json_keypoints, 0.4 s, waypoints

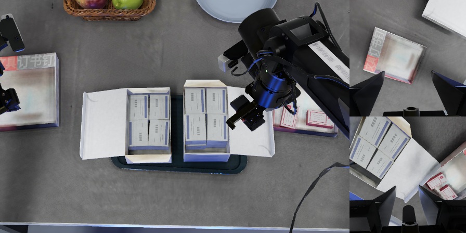R 312 -160 101, -2 4 -100, 62 -78 -4, 41. L 355 300 116, 6 -16 -99, -89 -45 1, 87. Camera 2 -6 858, 37 0 -93, 1 -100 0
{"right": {"points": [315.1, -164.2, 220.6, 293.2, -135.8, 102.0, 331.1, -183.9, 99.4]}, "left": {"points": [347.3, 318.9, 234.3, 307.1, 276.1, 116.8, 402.8, 324.2, 115.3]}}

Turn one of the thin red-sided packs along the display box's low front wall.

{"right": {"points": [337.2, -230.7, 207.9, 346.0, -200.6, 88.0, 337.0, -261.5, 87.9]}, "left": {"points": [347.2, 319.1, 234.3, 306.8, 276.2, 116.7, 403.1, 324.6, 115.3]}}
